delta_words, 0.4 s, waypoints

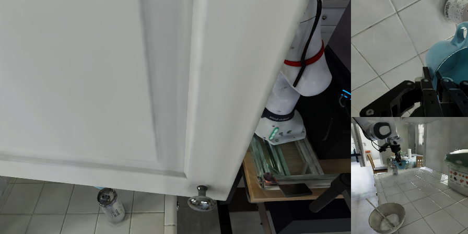R -219 686 399, -24 96 -13, -41 -23 -88, 5. Camera 819, 0 75 66, 100 0 0

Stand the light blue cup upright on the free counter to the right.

R right 15 up 6 away 3 tipright 2 close 5
